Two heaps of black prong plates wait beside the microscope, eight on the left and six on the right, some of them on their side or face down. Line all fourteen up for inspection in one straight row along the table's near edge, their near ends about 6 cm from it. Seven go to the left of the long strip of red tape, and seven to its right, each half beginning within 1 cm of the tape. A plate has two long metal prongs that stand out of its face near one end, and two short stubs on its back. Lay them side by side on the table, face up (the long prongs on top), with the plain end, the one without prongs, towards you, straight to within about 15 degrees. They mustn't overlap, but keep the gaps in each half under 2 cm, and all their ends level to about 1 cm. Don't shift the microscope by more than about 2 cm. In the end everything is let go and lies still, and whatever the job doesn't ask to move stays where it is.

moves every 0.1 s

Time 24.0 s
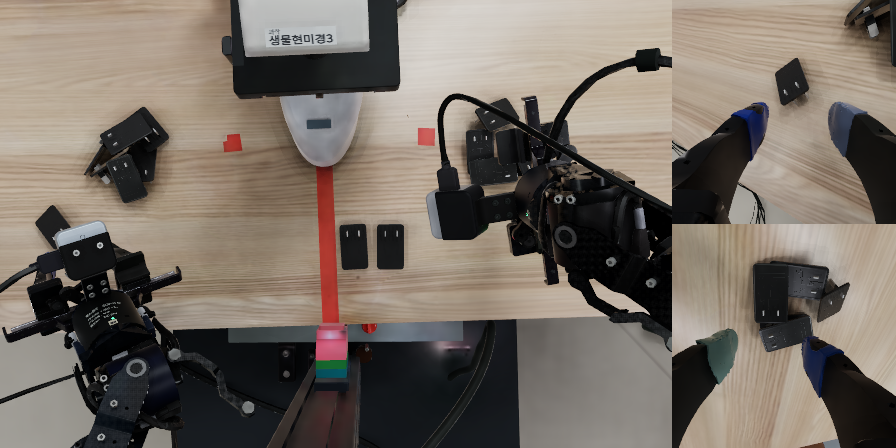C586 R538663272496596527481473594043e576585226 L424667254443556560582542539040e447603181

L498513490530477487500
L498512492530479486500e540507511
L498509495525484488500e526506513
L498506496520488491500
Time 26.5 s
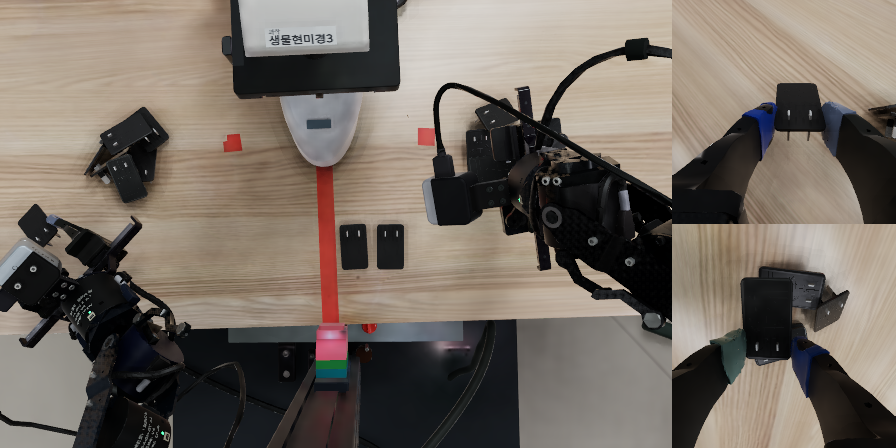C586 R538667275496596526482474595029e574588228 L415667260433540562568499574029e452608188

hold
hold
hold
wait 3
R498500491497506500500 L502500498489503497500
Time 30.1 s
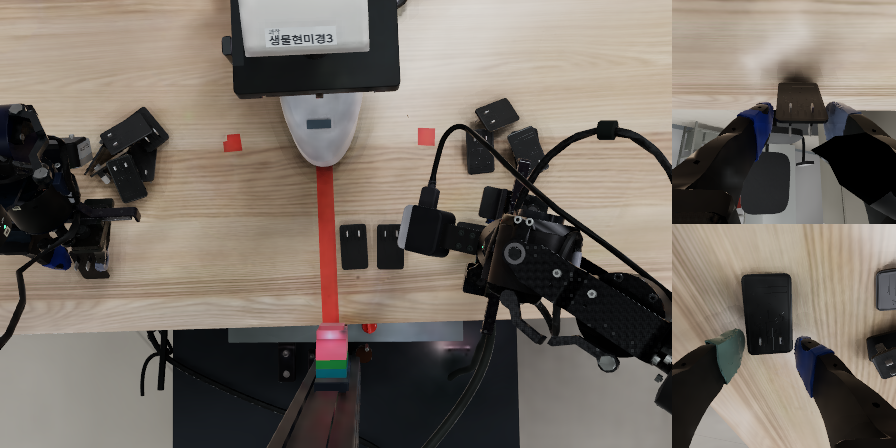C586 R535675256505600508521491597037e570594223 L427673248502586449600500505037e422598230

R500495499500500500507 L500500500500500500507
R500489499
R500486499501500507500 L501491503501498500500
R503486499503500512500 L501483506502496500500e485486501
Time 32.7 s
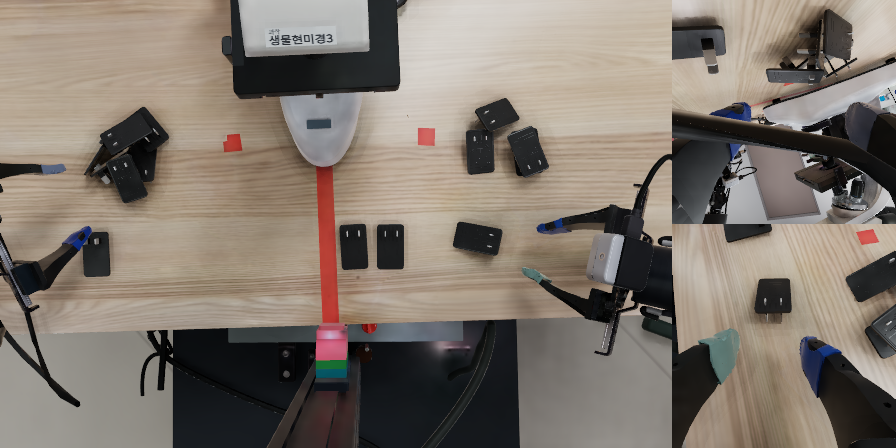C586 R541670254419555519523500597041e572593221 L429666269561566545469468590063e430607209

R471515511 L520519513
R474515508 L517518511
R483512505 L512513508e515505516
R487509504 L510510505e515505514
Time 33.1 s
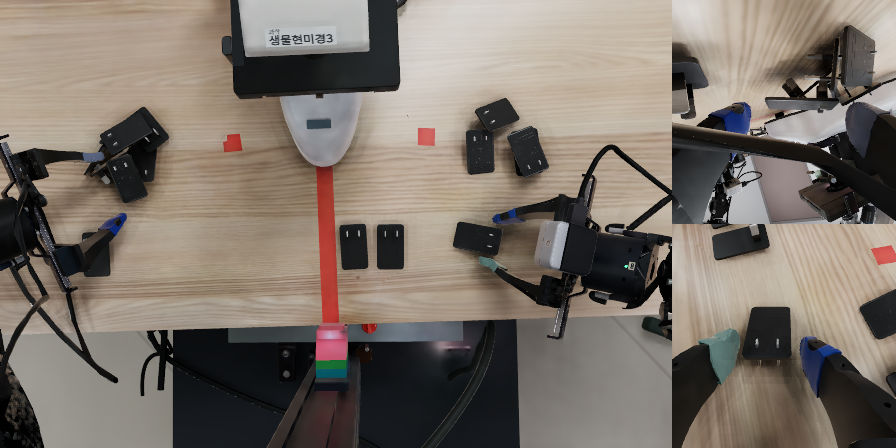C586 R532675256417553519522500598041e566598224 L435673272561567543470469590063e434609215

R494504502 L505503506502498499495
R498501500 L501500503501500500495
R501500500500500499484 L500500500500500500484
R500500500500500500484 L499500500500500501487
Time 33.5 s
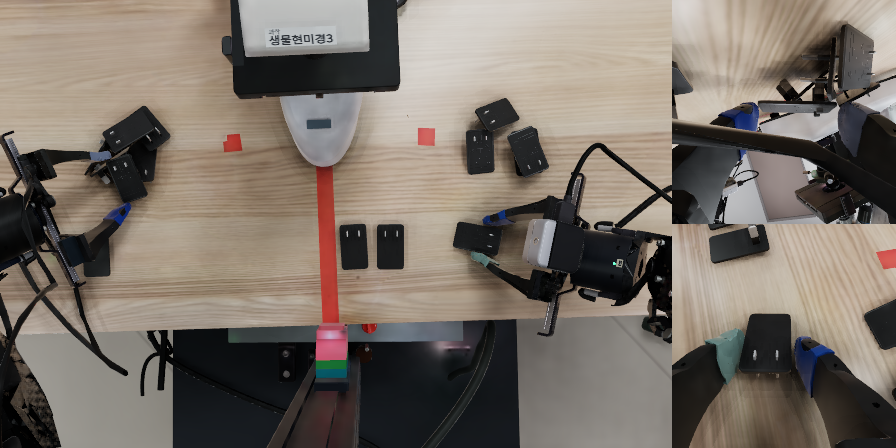C586 R530676256418554518521500598032e566598224 L436673273561565545469468589051e436610217

R501491500500500500491 L499492500500500501493
R501483500 L499483500e509504493
R502476499 L499477500e511504492
R503475498 L498474502
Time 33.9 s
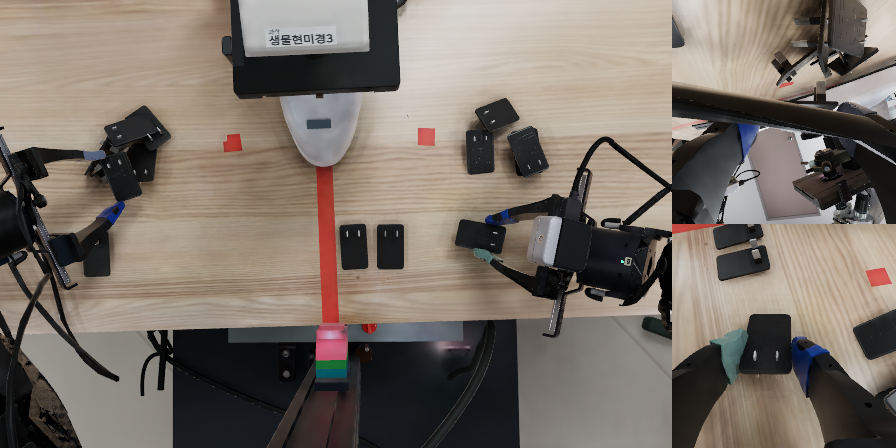C586 R530669257418554518521500598029e572593221 L436667272561567543470469591050e440611215

R503484498500500500506 L497484501502500501506
R502494498 L498491507503498499500
R501500498 L499497503
hold
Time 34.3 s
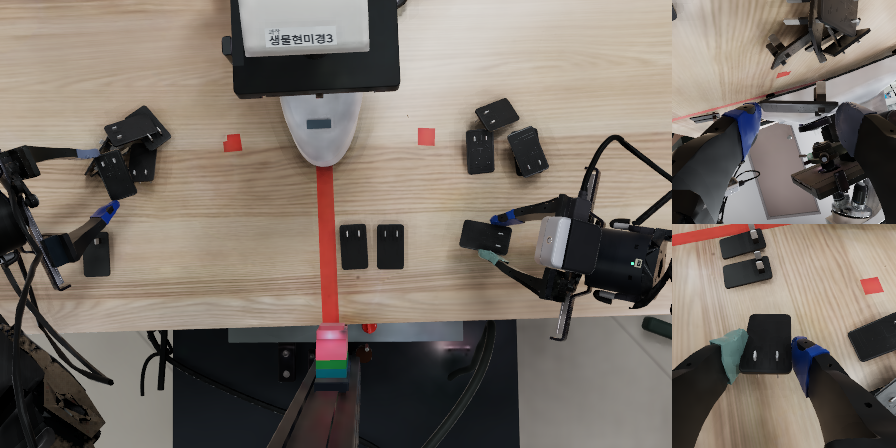C586 R531666256418554518521500598029e575590220 L436664273561566544469468590049e445612216

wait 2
R504500499491504495500 L500500499508503509500
R507499498482509491500 L502500497516505518500
R512496498479515488500 L507501490522507525500
R518496496476520485500 L508500487524509529500
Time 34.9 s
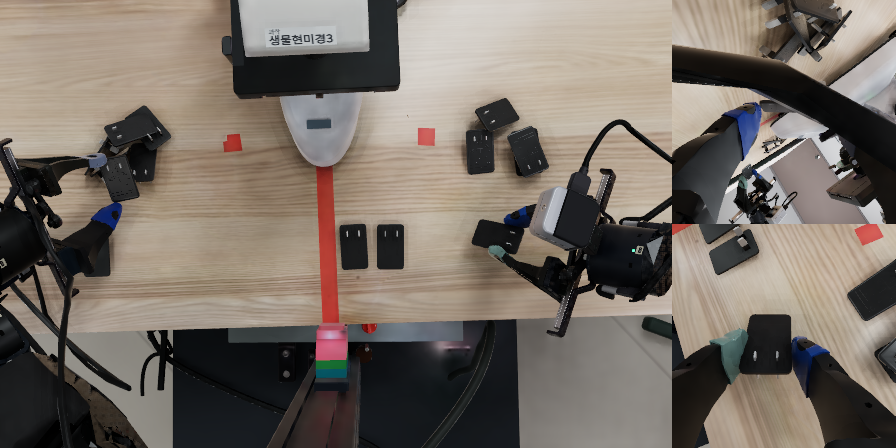C586 R535667257431571516541519589029e578585218 L437664271546569556491442581049e453613209

R520495493474521484500 L509500485523509532500e527495452
R520496493474520483500 L510500485522509533500e522489449
R519497496474519483500 L514501482520511534500
R518497497474518484500e501497512 L516501483519511533500
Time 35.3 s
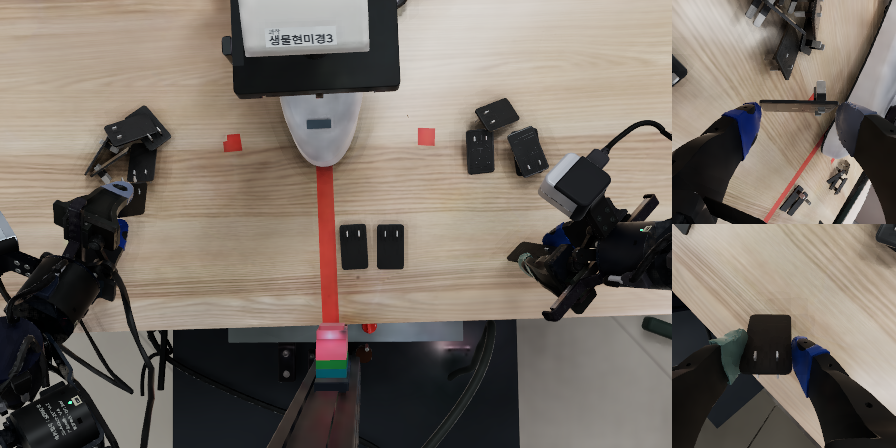C586 R544667253456590500571535560029e581581218 L441664266519566573535426558049e464609191

R517496502475517483500e496505516 L515502483517509534500
R516498502473516482500 L516504482515509535500
R510500504473516483500 L518504482514509535500
R509501506474515482500 L518506482513508535500
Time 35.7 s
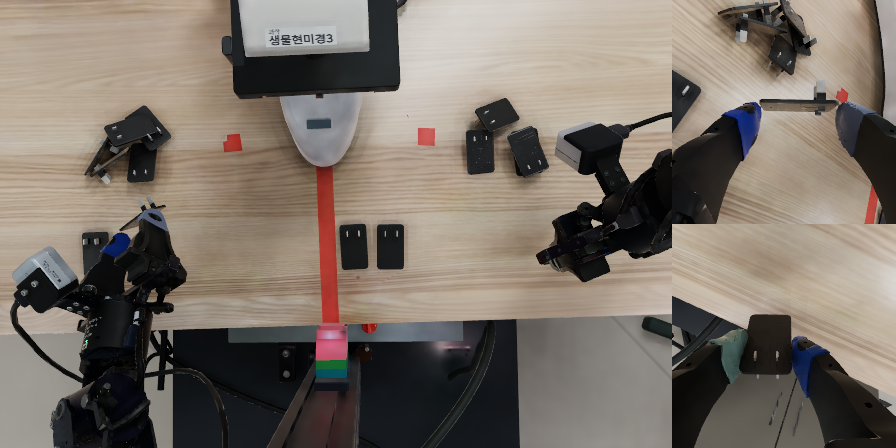C586 R553667251480593470592528528029e576585225 L444663261493552585578449537049e466602180

R508503505474514480500 L517511482510506535500
R506505504475514478500e464525537 L516514483509504536500
R502510505482511482500e465520531 L513517488507503529500
R497514504488508487500 L510519493504502522500e490515520
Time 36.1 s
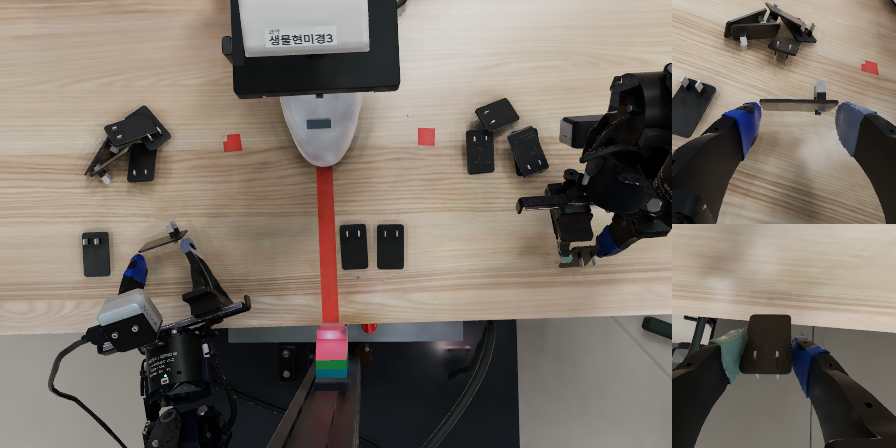C586 R557670251498583444600505505029e565593237 L449668256476534591595488530049e465603181

R498512504495504493500 L505517498502501512500e487513517
R497510503 L504516499500502503500
R499506502 L501509499
R500502501 L501504499
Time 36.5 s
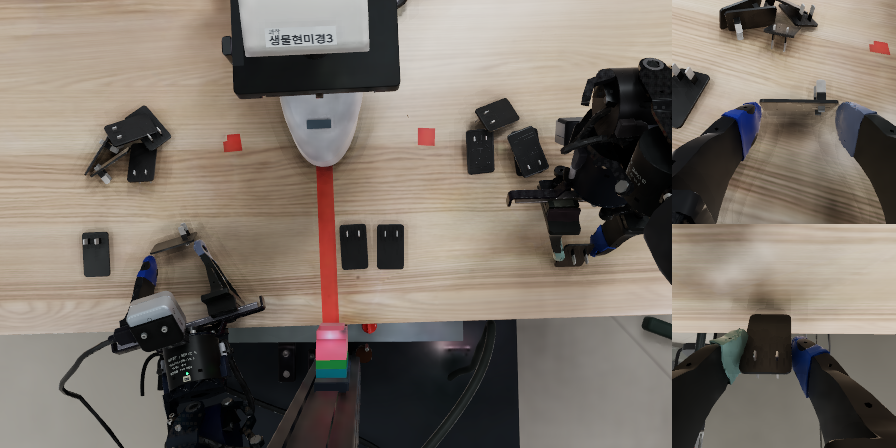C586 R557673251500581442600501502029e559595240 L450673255474532591595494529049e463607186

R499501502
R499501502
R499501502
hold
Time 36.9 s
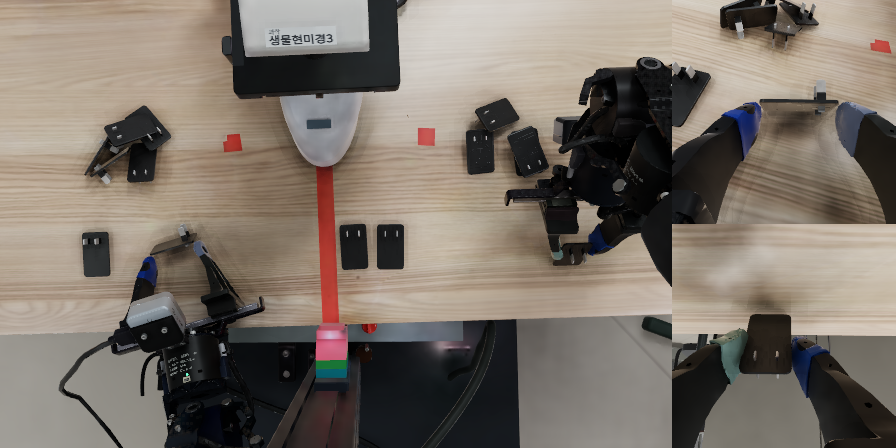C586 R556673252500581442600501503029e559595240 L450673255474532591595494529049e462607186

hold
hold
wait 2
R500501500500500500514 L500500500500500500514
R500502500500500500512 L500500500500500500513
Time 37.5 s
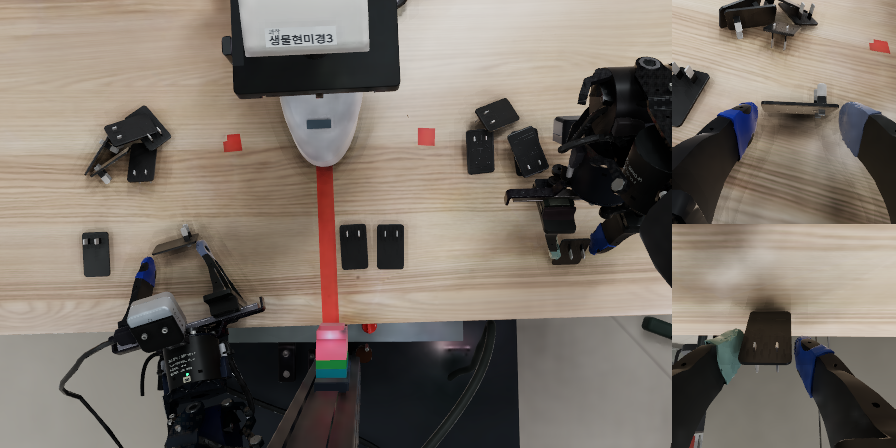C586 R556674252500581442600501503037e559596241 L450673255474532591596494529057e462607186

R500501500500500500507 L500500500500500500507
L500499500e490500498
R500492504 L502493494496502502500e487493485
R500484507502499501500 L506487487493506505500
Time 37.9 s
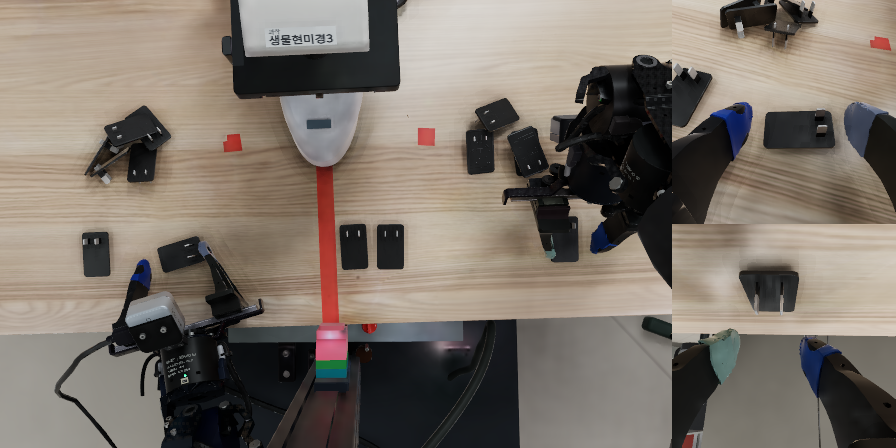C586 R555672252501582442600502504041e560595239 L450672254476535590596497527061e458605183

R499484513517497505500 L504487488482512511500
R500487515530495508500 L500490495471519518500
R501491510533493508500 L497484503472524518500e448482486
R500493508533492507500 L501484505474527515500e443487501
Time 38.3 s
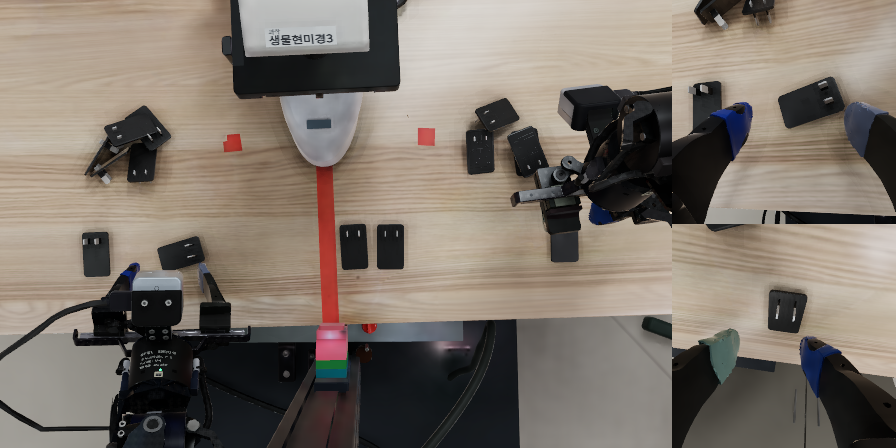C586 R553668261493598481598510515041e573588228 L449670251489566574597524493061e446598175

R497495507533492506500 L503486504475532512468
R496496507532492505500 L505487503476534508468
R496498505532492504500 L502487506479537506482
R496500505533492503500 L504488506480538503500
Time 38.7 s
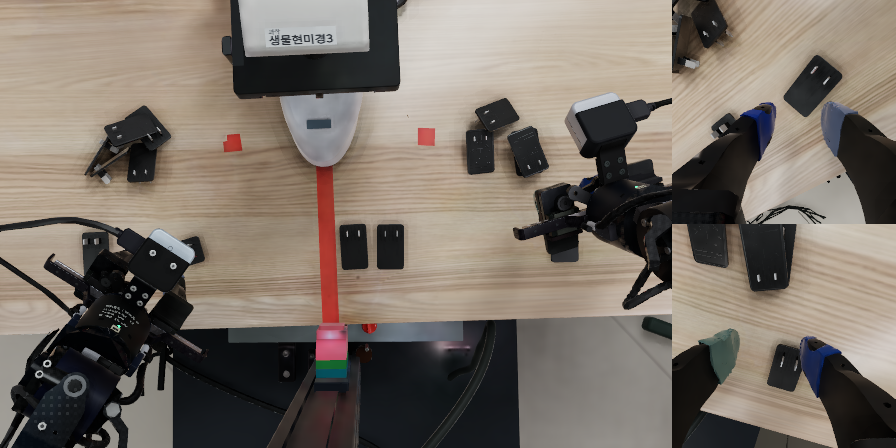C586 R550666269482593531595508531041e580582217 L450667251511589545575522438031e426595183

R497501502531493502500 L503490504482539500500
R497502500529494501500 L503491504483539496500
R499504498522496500500e494510483 L500495502487532496500
R500506495516498500500e492513485 L498498501491524496500
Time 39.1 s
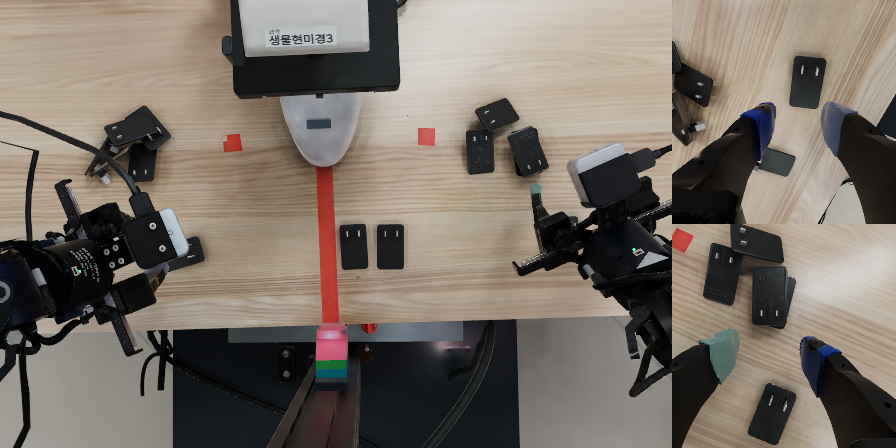C586 R549664272475573564592496540041e580582210 L450663252530594516534505406031e415593197

R499504496508500501500 L502500496494512496500e489492519
R502504496 L502501497498502498500e492493510
R502500499 L503502495
R502500500 L503501496
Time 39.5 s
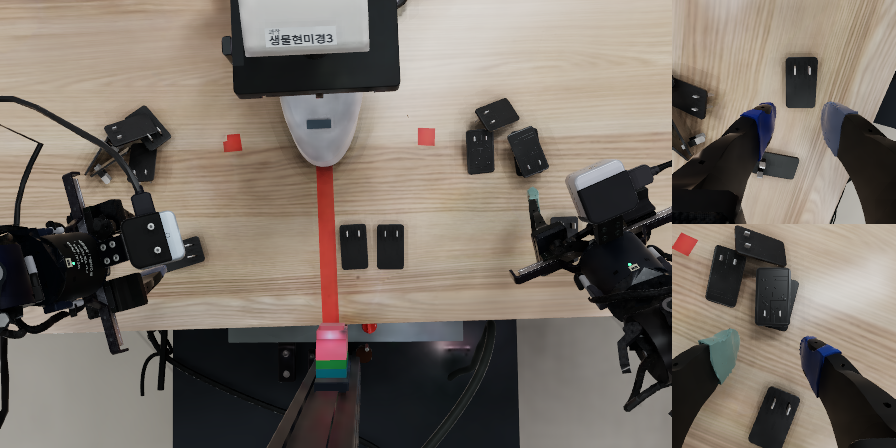C586 R548665271475570567592495540041e579584209 L450663252533594511528502404031e412592201

L502501497
L502501497
L502500497
L501500498
